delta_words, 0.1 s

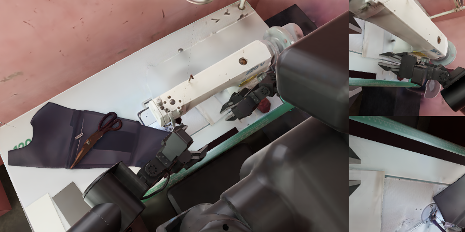R 194 895 285, -48 86 -16, -63 -21 75, 24. L 59 731 157, 60 54 59, 70 0 -72, 74. Camera 939, 0 96 29, 100 0 0

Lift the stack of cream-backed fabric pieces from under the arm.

R right 0 close 1 L right 44 up 4 away 19 cw 8 close 1
